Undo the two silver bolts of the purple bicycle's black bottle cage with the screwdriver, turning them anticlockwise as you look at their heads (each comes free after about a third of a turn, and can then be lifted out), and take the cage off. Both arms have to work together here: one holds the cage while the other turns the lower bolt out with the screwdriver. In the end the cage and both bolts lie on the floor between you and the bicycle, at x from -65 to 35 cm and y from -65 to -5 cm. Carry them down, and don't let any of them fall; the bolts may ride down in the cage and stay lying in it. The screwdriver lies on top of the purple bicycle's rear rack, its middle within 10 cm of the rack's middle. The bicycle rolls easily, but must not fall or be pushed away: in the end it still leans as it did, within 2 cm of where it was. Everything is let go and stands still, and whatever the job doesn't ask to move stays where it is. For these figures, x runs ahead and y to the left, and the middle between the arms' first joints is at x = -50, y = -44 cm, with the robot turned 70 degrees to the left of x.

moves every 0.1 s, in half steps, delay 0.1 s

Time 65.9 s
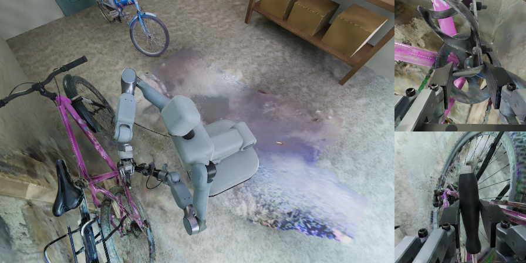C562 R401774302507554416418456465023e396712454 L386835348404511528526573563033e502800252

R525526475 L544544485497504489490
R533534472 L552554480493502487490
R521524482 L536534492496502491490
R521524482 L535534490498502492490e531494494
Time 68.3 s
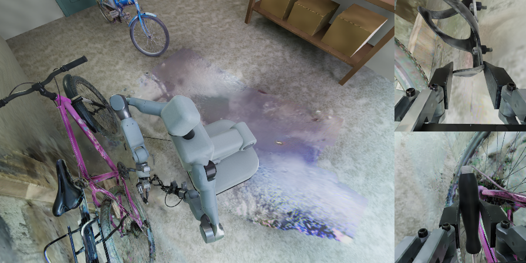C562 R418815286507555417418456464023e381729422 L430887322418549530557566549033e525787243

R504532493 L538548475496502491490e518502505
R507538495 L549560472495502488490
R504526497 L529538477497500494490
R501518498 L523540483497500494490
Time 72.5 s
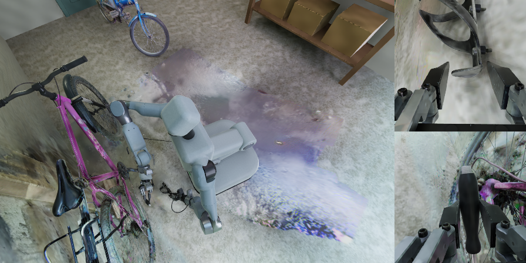C562 R419824284507555416418456465022e379736417 L442921313423557529563563545043e525800252

L525472491
L533458490
L534436491
L535418494
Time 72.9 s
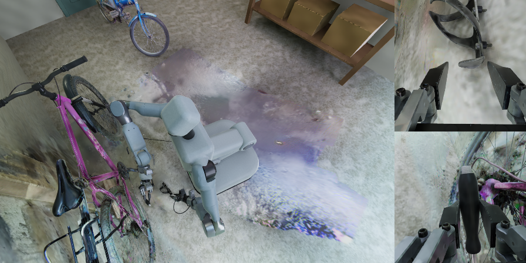C562 R419824284507555416418456465022e379736417 L448915310423557529564563545044e529794248

L525400491505500498500
L516392488508500498500
L496388478512498495500e540402467
L486388472515498492500e540398472
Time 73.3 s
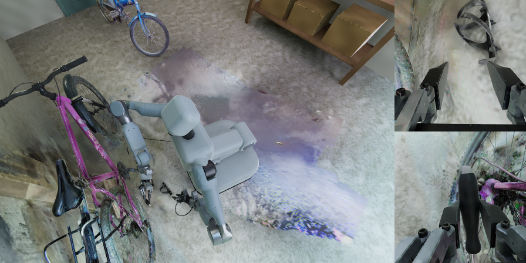C562 R419824284507555416418456465022e379736417 L453896307425558531565560546044e536777241

L474386461518496492500
L469390456519498490500
L466388454520498493500
L465388451520498493500
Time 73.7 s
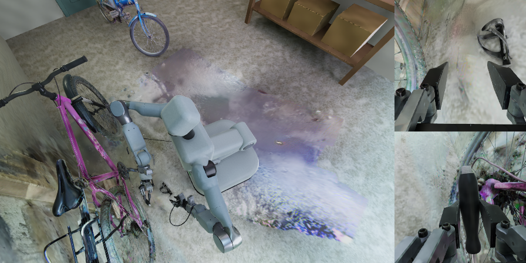C562 R419824284507555416418456465022e379736417 L450875298430560538569546555044e543755237

L468392453519498490500
L466390450516498491500
L467390452518498492500
L468392451518498492500
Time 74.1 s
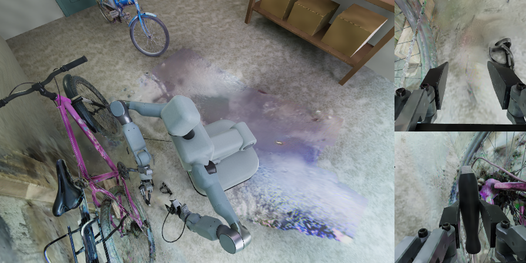C562 R419824284507555416418456465022e379736417 L446854289435560546572530563044e549737238

L469394449516498491500
L468392446516498491500
L463398450515498492500e508466511
L460404456513498493500e502476505
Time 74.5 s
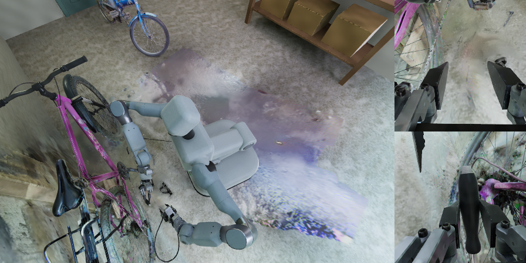C562 R419824284507555416418456465022e379736417 L440832280439558554573514567044e554729242

L456426481508500493500
L443440496506498497500
L444466520
L453490524
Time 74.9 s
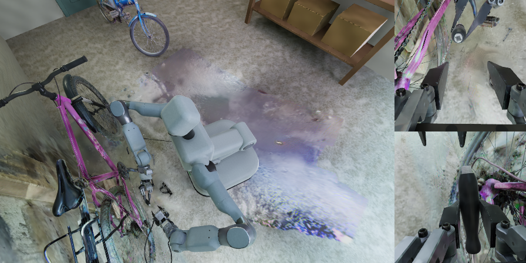C562 R419824284507555416418456465022e379736417 L431818277441557557572505569044e554729242

L464500528
L477496517
L484502512
L485508510
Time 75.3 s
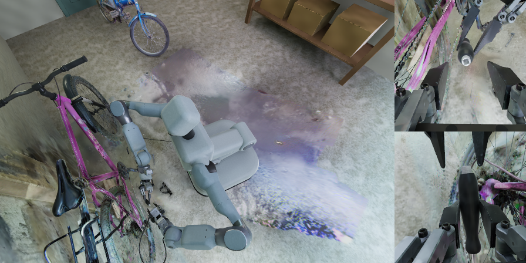C562 R419824284507555416418456465022e379736417 L425818281441557557572505569044e551735239

L486510513
L488508509
L491506509
L493504505
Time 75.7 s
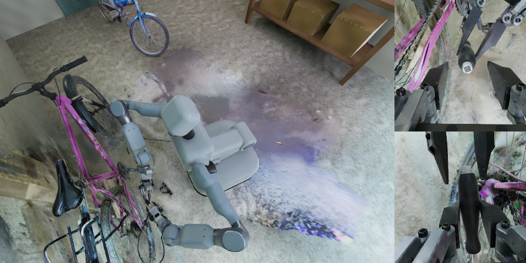C562 R419824284507555416418456465022e379736417 L422820283441557557572506569044e549739238

L493506505
L492508507
L494506506
L496502503
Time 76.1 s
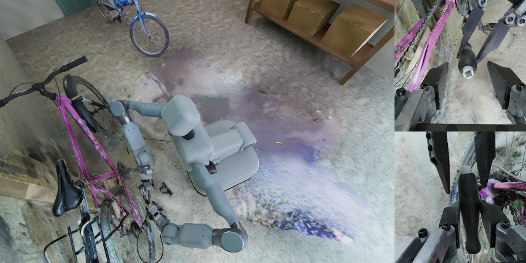C562 R419824284507555416418456465022e379736417 L421822285441557557572506569044e548741238

hold
hold
hold
hold
L498500499500500500460
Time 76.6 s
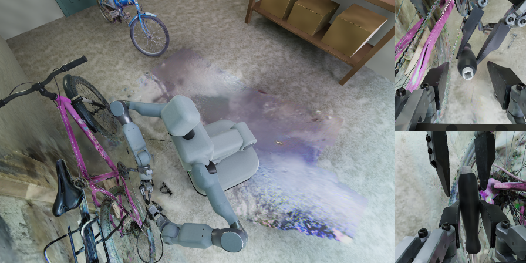C562 R419824284507555416418456465022e379736417 L420822285441557557572506569044e548741237

L496502500500500500460
L496502498500500500468
L498500499500500500480
L498498499500500500480
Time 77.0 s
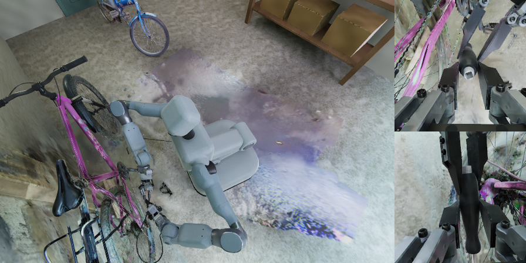C562 R419824284506555416418456465022e379736417 L420822285441557557572506569020e548742237

L498498499500500500480
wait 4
R500498500500498500520
R499498502500498500520
R499494511500500500517
R497492519502502501505
R495484534
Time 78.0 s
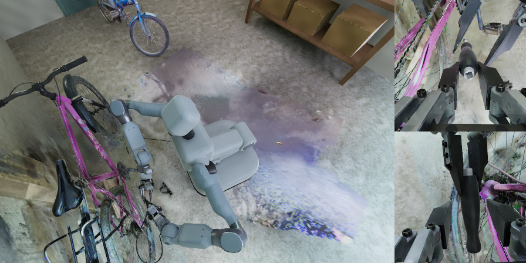C562 R419822285507554416418456464041e380735419 L420822285441557557572506569020e547742237

R491476545
R491474559 L504498500
R492476566 L505496498
R495484552 L505498498
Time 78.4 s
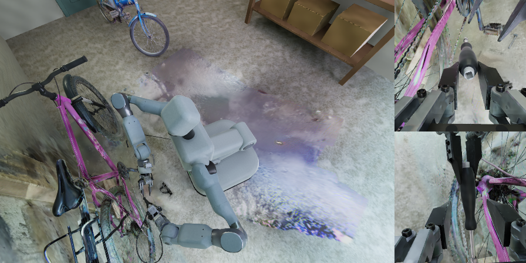C562 R418817294506555416418455464041e382730429 L420822284441557557572506569020e548741237

R492490553 L517490498496500503490
R491490563 L532480495494498506490
R487492566 L535482494495498504490
R492494566 L543476492495498504490
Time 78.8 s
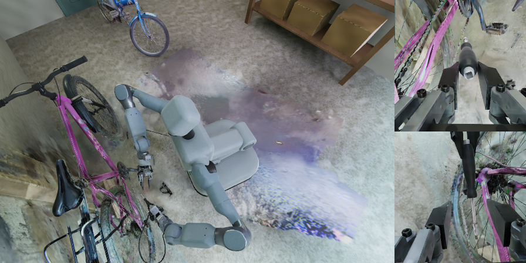C562 R416814306507555416418455464041e386727444 L423818283438556555571510570020e551734240

R489494571 L549464486493496510490
R488496573 L553462481493496510490
R488496560 L547458480493496508490
R490498552e547514569 L536450472493494510490
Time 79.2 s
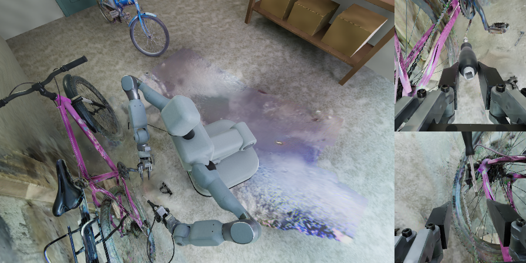C562 R414812320507555417418455464041e395726460 L433811279433555550568519571020e558719247

R490498547e549518565 L531446469492494511490
R493500530 L521470482494496506490
R495500518 L514468478494496506490e509460530
R498500517 L514450471493496510490e515456540
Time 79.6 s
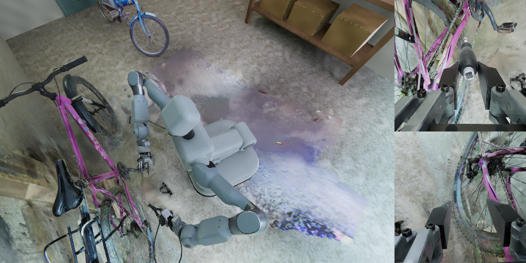C562 R413812327506555417418455464041e403729471 L438801273428552545564527572020e563708256

R495500518 L517444459490494510490
R498500512 L512462474493496508490
R499502506 L512462474493496508490
R500504504 L515448467493496510490
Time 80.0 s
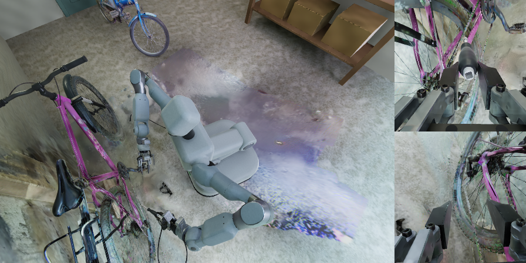C562 R413811329506555417418455464041e405729474 L440791267423549540560535572020e567701264

R498504504 L516442458492494511490e537500545
R498502504 L510462469493496508490e534516530
L510458469493496510490
L515448465492494511490
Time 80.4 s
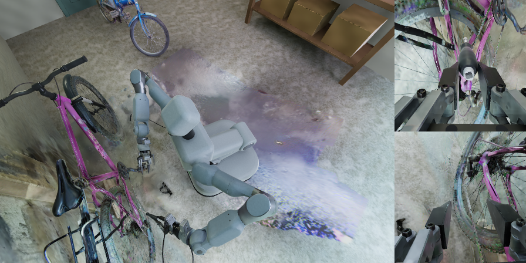C562 R413811330507555417418455464041e406730474 L442781261418546535555543572020e573701271

L517442457492494511490
L512460470493496508490e533530523
L511458467492494507490e539540524
L512444465492494511490
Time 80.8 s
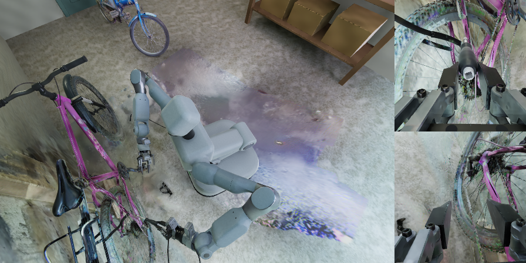C562 R413811330507555417418456464041e406730474 L445772254414542530550550571020e578702277

L515438456491494513490
L510458469493496508490e524532515
L511458467493496508490e527542513
L512446465491496513490
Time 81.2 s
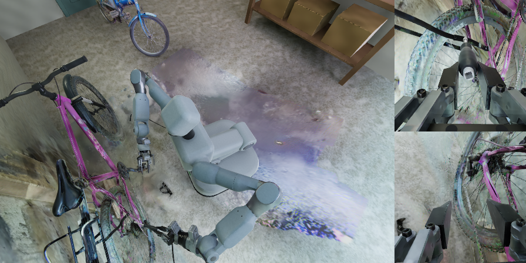C562 R413812330506555417418456464041e406730474 L447761247411537525544557569020e583707282

L515438456491494513490
L512458470493494508490
L509456471493494508490e519542506
L507444470492496511490e520552502
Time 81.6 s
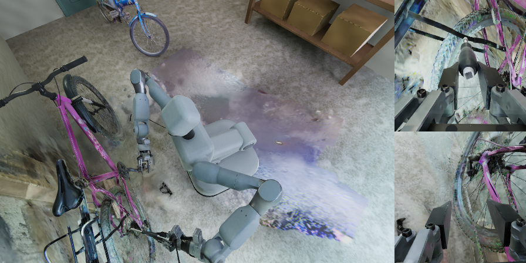C562 R413812330506555417418456464041e406730474 L449751241407532520537564568020e586711284

L507428463490496515490
L505454473493496508490
L500454479494496506490
L497440480493496508490e506526494
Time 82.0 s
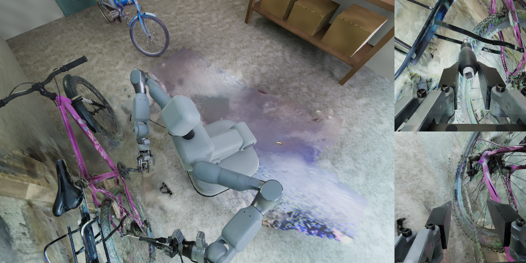C562 R413812330506555417418456464041e406730474 L450740235405526516530570565020e589718284

L496432478493496510490e505530491
L497450485493496508490
L495460488494496506490
L494462490497498505490
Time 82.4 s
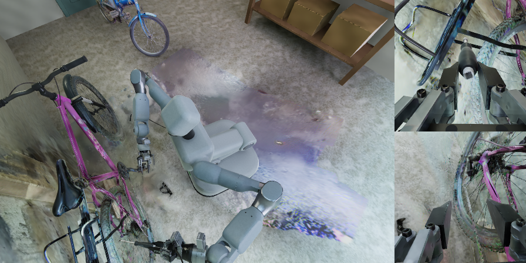C562 R413812330506555417418456464041e406730474 L449729232403522513525574563020e589721283

L494464490497498505490
L496472491
L497478494496498503490
L497484494
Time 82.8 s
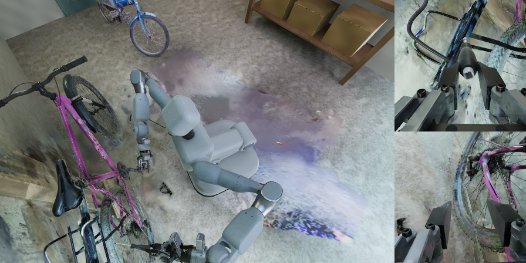C562 R413812330506555417418456464041e406730474 L448723230402519511522576562020e589721282

L497488496
L497488496
L497488496499500502490
L498488495
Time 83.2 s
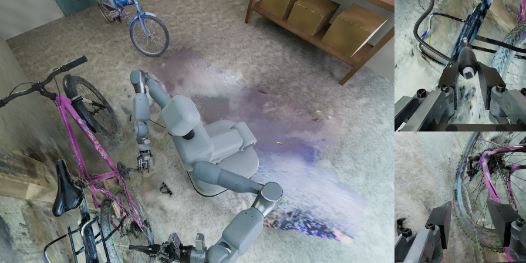C562 R413812330506555417418456464041e406730474 L447720230402518511521577561020e588721281

L498488495499498502490
L500492496
hold
hold
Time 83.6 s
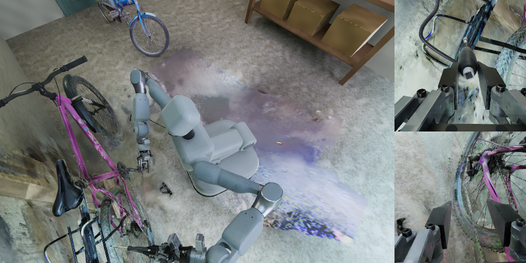C562 R413812330506555417418456464041e406730474 L447718229402517510519577560020e588721281

hold
L488504501
L474504502
L451506507
L433508509
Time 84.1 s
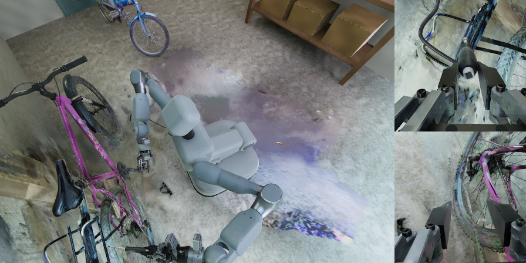C562 R413812330506555417418456464041e406730474 L443718229402517509519577561020e587721278

L444508511
L445508509
L435506506
L433508511
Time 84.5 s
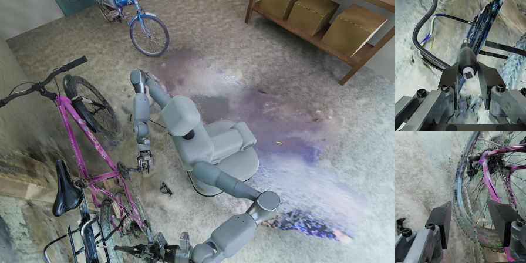C562 R413812330506555417418456464041e406730474 L431719230402517509519577561020e582721270

L433508511
L432508508
L436506509
L440506506
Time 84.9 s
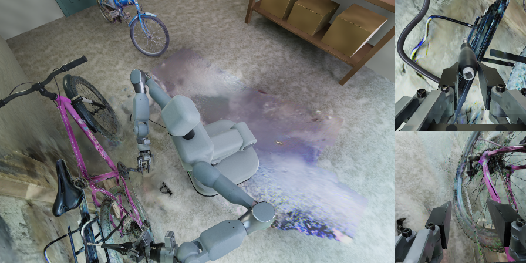C562 R413812330506555417418456464041e406730474 L417721232402517510519577561020e574722259

L445506504e462510461
L454506505e465510468
L472504501
L478504502
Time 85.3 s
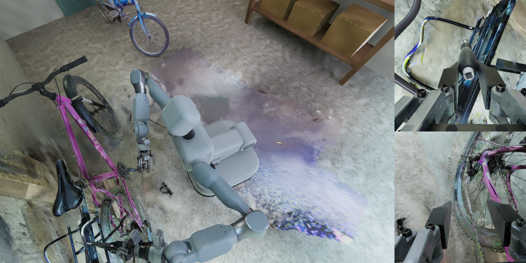C562 R413812330506555417418456464041e406730474 L406722233402517510520577561020e566725251

L478504499
L477506501
L482504499
L487504500
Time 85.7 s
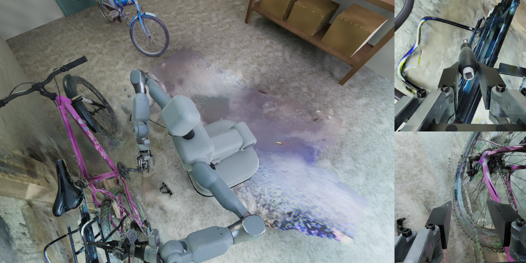C562 R413812330506555417418456464041e406730474 L402723233402517510520577561020e563728248

L489502499
L489502499
L487502500
L487504500
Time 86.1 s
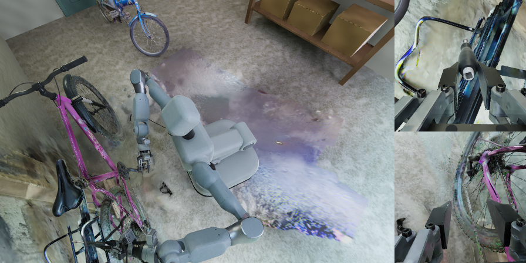C562 R413812330506555417418456464041e406730474 L400724233402517510520577561020e561730246

L494502499
hold
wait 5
L500506500
L500512500
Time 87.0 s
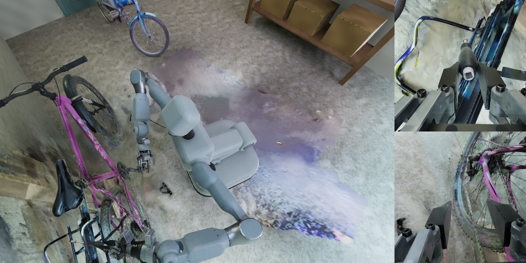C562 R413812330506555417418456464041e406730474 L398724233402517510519577561020e560731245

L499514502
L499514502
L499514502
L499514502
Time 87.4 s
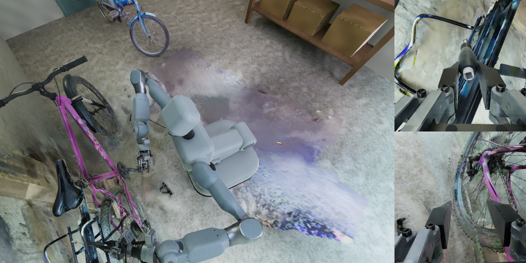C562 R413812330506555417418456464041e406730474 L398726233402517510519577560020e560730245

L501514503
L501516503
L501516503
L500500500500500500490
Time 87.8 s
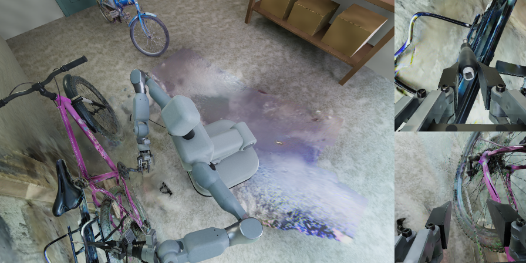C562 R413812330506555417418456464041e406730474 L398728233402516510518578560020e560729246

L500500500
hold
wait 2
L500502500500500500514
L500500500500500500509
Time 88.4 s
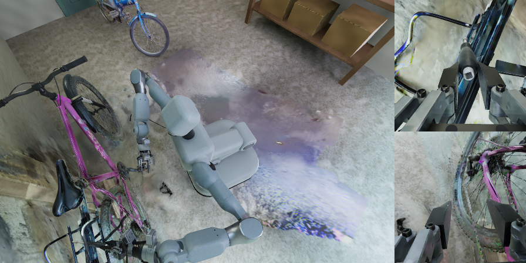C562 R413812330506555417418456464041e406730474 L398728233402516509518578560020e560729246

L502500501500500500507
L503502504
L514500503
L525496500
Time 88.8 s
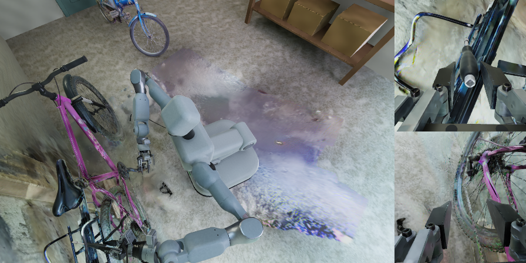C562 R413812330506555417418456464041e406730474 L399727233402516509518578560028e561729246

L534490496
L539488496
L553486495
L565484494
